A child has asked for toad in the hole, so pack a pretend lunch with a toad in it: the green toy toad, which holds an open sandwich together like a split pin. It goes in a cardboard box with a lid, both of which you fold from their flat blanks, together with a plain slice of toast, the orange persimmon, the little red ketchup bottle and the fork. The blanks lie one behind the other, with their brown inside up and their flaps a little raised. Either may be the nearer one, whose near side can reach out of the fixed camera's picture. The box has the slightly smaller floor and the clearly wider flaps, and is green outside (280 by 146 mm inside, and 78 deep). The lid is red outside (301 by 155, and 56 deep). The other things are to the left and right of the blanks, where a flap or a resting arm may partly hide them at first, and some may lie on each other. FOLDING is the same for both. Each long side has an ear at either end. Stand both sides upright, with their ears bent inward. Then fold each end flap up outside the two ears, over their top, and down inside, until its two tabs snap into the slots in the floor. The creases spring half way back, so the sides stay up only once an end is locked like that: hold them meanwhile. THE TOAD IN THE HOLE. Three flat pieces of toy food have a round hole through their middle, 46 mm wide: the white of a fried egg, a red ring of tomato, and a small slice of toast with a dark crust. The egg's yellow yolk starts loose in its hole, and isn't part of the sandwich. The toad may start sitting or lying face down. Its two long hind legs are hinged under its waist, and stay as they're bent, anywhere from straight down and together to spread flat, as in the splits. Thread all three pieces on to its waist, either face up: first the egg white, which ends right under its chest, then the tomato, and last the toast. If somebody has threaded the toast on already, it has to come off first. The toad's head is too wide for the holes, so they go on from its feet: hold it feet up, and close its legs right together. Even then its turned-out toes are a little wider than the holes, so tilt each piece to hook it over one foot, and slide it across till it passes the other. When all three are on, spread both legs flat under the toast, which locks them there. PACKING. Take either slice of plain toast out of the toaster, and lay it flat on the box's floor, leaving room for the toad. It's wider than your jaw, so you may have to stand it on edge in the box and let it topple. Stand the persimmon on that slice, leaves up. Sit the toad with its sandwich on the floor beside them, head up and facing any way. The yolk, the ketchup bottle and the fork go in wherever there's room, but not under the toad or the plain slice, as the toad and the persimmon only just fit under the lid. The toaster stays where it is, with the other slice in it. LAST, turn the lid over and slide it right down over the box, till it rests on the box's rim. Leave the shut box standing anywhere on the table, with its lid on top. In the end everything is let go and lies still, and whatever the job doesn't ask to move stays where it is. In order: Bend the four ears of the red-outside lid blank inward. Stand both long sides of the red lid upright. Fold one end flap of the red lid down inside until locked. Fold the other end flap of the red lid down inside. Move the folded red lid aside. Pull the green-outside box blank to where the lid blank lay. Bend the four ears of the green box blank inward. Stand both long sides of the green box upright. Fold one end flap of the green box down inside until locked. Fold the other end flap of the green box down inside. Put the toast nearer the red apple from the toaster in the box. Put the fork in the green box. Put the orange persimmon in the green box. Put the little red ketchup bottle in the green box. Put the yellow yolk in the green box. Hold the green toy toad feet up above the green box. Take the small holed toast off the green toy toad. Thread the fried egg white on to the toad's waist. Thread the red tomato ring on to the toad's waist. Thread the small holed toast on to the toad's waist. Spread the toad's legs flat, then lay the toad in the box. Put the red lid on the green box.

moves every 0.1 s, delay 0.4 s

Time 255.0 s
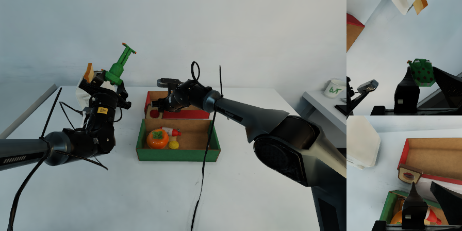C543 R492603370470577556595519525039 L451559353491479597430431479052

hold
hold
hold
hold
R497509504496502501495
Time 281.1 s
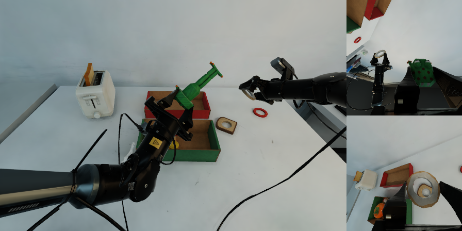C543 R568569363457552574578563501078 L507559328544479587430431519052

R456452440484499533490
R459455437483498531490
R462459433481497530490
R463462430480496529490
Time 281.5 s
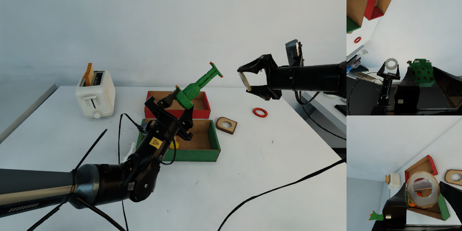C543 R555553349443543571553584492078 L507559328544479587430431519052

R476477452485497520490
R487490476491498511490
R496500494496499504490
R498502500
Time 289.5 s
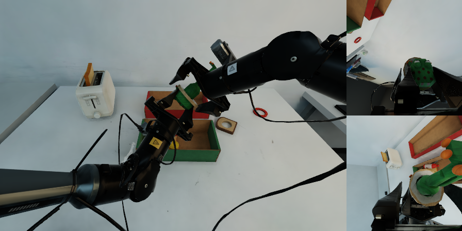C543 R510557330445567549570569484099 L507559328544479587430431519052

R517484497500503504500
R531470489499504509500
R544459485498507520500
R551455484497510529500
R558456490497511534500
R564454497497511535500
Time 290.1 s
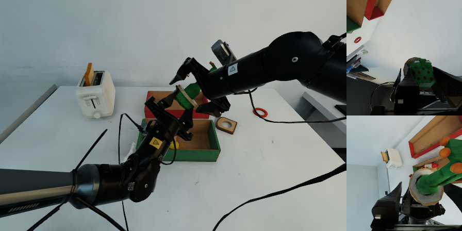C543 R514553328442564550565574482099 L507559328544479587430431519052

R558483520498512516500
R548514537497512498500
R545539549495513484500
R549549555495515478500
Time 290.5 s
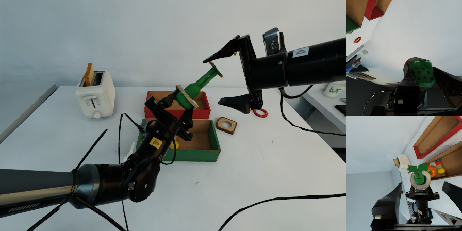C543 R531541326431546556536589472099 L507559328544479587430431519052

R556547556496516476500
R560545555497516476500
R564544553498515475500
R566543551498514475500
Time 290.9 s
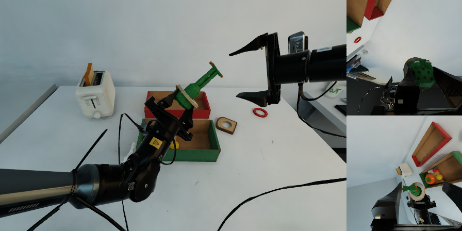C543 R545549339442553562539584464099 L507559328544479587430431519052

R568542549498512474500
R570541547499511473500
R572541544499509472495
R574541542499508472495
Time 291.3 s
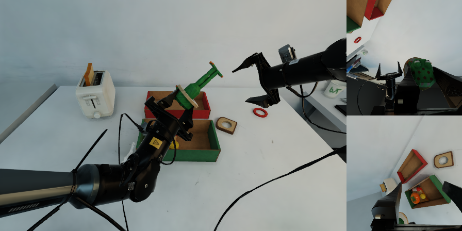C543 R564568357471570565557567453099 L507559328544479587430431519052

R574541541499505471500
R574541540499504471500
R573543539499501470500
R572544537499498470500
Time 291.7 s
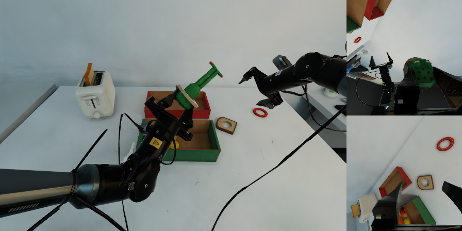C543 R581582370496576565569549447095 L507559328544479587430431519052

R569548535498495470495
R566550534497492470495
R547531522499495480500
R530511511501498490500
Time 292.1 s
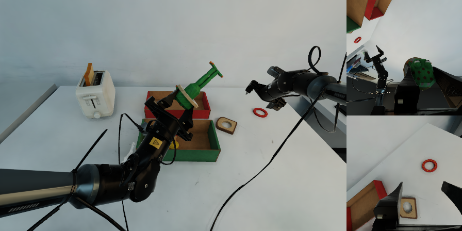C543 R601599383520576562582522447095 L507559328544479587430431519052

R517494504503501497500
R513489503503502499500
R513490502502503499500
R513491501502503499500
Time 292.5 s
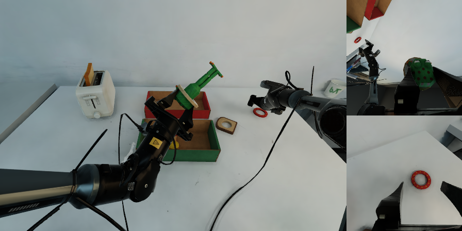C543 R613615390532572561589499455091 L507559328544479587430431519052

R513492500502503499500
R513494499501503499500
R513494499501503499500
R513494499501503500500
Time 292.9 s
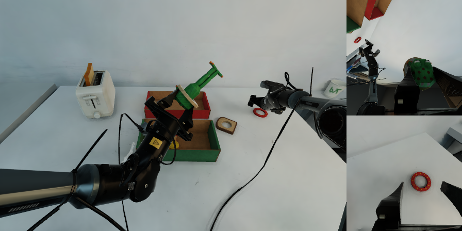C543 R613614391532571563590499456091 L507559328544479587430431519052

R513494499501503500500
R512494499501503499500
R512494499501503500500
R513494499501503500500
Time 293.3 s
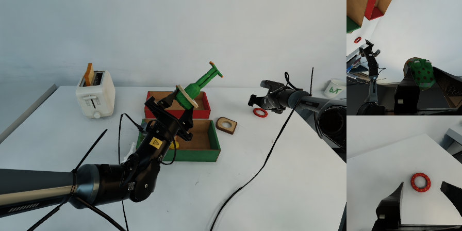C543 R614614391532571563590499455091 L507559328544479587430431519052

R512494499501503500500
R513494499501503500500
R513494499501503500500
R513494499501503500500
R513494499501503499500
R513494499501503499500
R511495499
R510495499
R510495499
R508496499
R507497499
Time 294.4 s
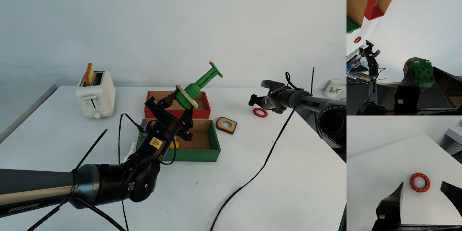C543 R614614391532571563589499455091 L507559328544479587430431519052

R506497499
R506497498
R512507508
R516515515
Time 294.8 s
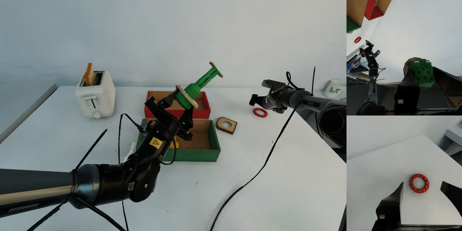C543 R615613391533570563589499455091 L507559328544479587430431519052

R516517515
R512518507
R507517502
R505516501
R505514501
R504513500
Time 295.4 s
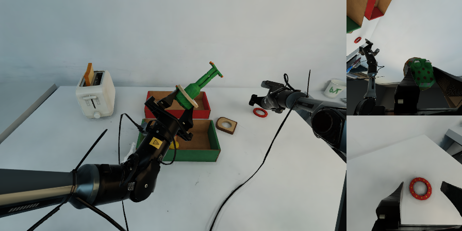C543 R618618396534570563589499454091 L507559328544479587430431519052

R504512499
R504512498
R504512498
R504510498
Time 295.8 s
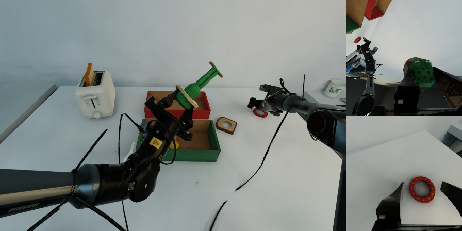C543 R618622396534570563589498454091 L507559328544479587430431519052

R504509498
R504509498
R504507498
R504506497
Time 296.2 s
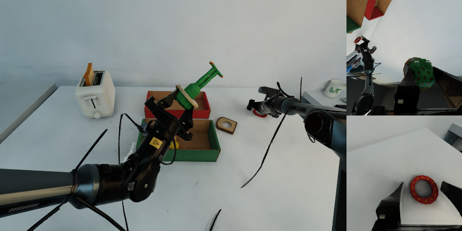C543 R619625397534570563589499454091 L507559328544479587430431519052

R504504497
R504503497
R504503498
R504503498
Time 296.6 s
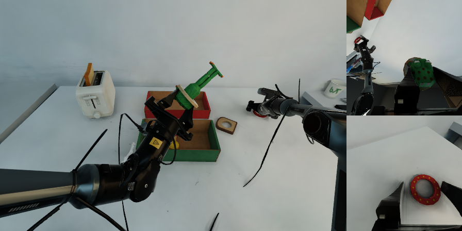C543 R619627397534570563589499454091 L507559328544479587430431519052

R504502498
R504502498
R504502498
R504502498
R504502498
R504502498
R503502498
R502502498
R501502499
hold
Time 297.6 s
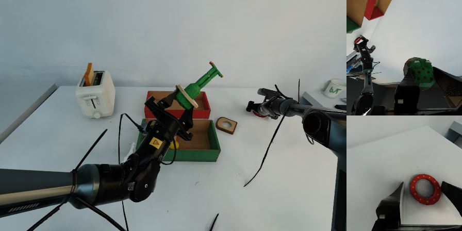C543 R619627396534570563589499454091 L507559328544479587430431519052

hold
hold
hold
R501500499500500500492
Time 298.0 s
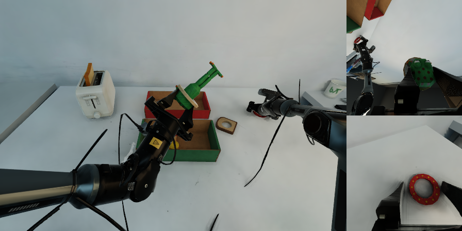C543 R619627396534570563588499453091 L507559328544479587430431519052

R501500499500500500492
R500500499500500500485
R500499500500500500485
R500499500500500501485
R499500500500500501485
R500499500500500501485
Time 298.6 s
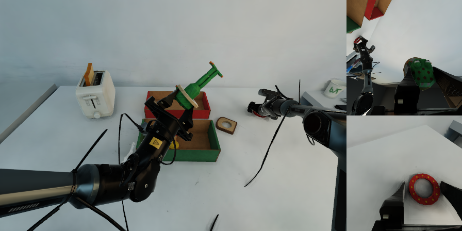C543 R620628396534570563588498453078 L507559328544479587430431519052

R500499500500501500492
R500499500500501500492
R499487500500501501492
R499474499
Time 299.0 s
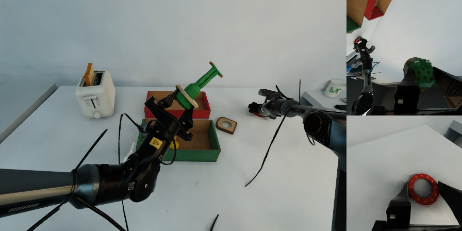C543 R620628396534570563589499454070 L507559328544479587430431519052

R500457499
R501442500
R501452501
R501471500
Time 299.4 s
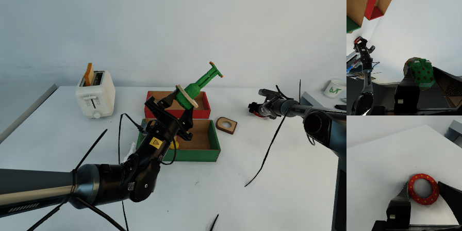C543 R619627396533571562589499454070 L507559328544479587430431519052

R500488499
R501495498
R501494498
R501494499
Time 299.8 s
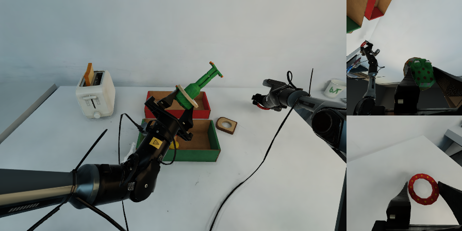C543 R619613396533570563589500453070 L507559328544479587430431519052

R500494499
R500494499
R501494499
R500494499
R500494499
R500494499
R500494499
R482474486502504510490
R464455474504507520490
R446443465504507528490
R436442462504505531490
R431449459503502532490
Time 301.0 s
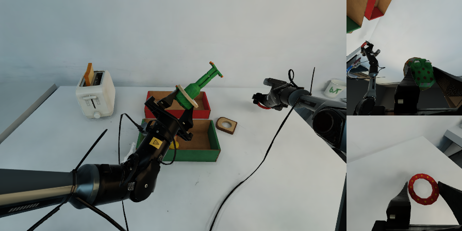C543 R619613395533571562588501452070 L507559328544479587430431519052

R430454457502500532490
R431456456502498531490
R431456455502496531490
R431456454502494530490
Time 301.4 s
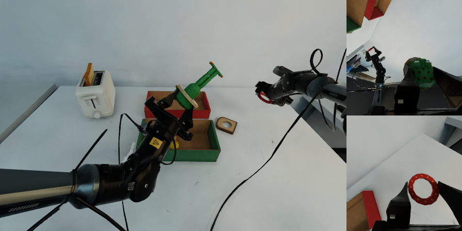C543 R603592383515575564578531445070 L507559328544479587430431519052

R431455452502493529490
R433455450502491529490
R434454449503490528490
R437453447503488528490
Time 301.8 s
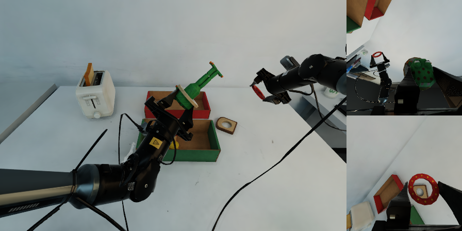C543 R580575367485573567561560448070 L507559328544479587430431519052

R439453445504487527490
R442452442504486527490
R445452440505486527490
R449451437505485526490
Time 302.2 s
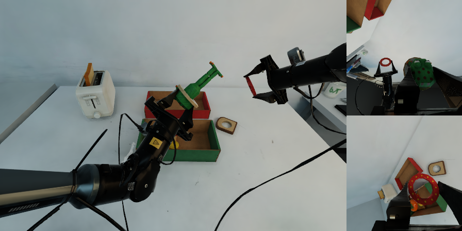C543 R561559350458561567543579456070 L507559328544479587430431519052

R452450435506484526490
R467466455504488518490
R482483476502492510490
R492496492500496503490
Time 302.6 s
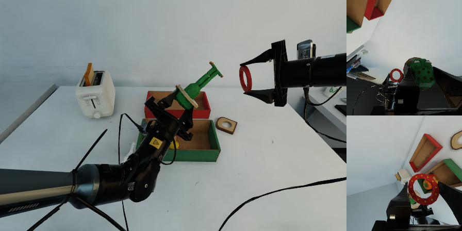C543 R545543331434541563523591466070 L507559328544479587430431519052

R495501497
R496502497
R497502498
R496502498
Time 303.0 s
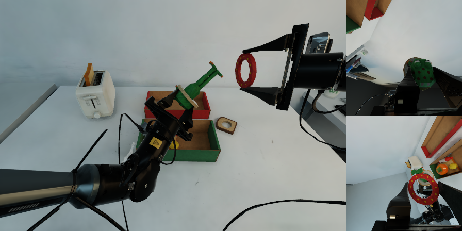C543 R539536323426531559515594470070 L507559328544479587430431519052

R496501498
R497501498
R497502498
R496502498
R496501497
R497501498
R497501498
R493508511500499503490
R490515523500500505490
R488521535500501506490
R492518530499502504490
R493514525
R492511522
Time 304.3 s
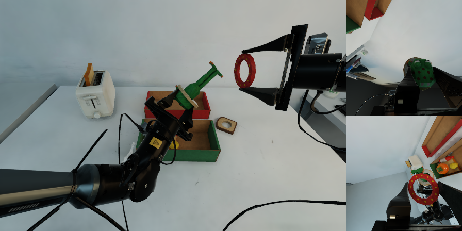C543 R538538326424529559513595470070 L507559328544479588430431519052

R491509518
R492506513
R488501506
R483500503
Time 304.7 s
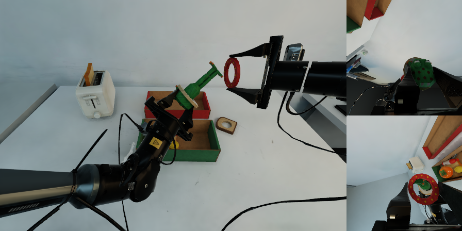C543 R536543333425528560510594469070 L507559328544479588430431519052

R482499502
R484498503
R487496504500500499490
R488495505500499497490
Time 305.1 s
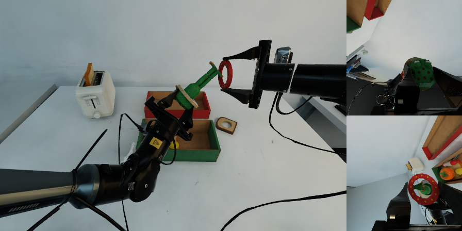C543 R532544335425528559510595469070 L507559328544479588430431519052

R490495505500498493490
R491496504501497489490
R492498503501496486490
R492500501500494483490
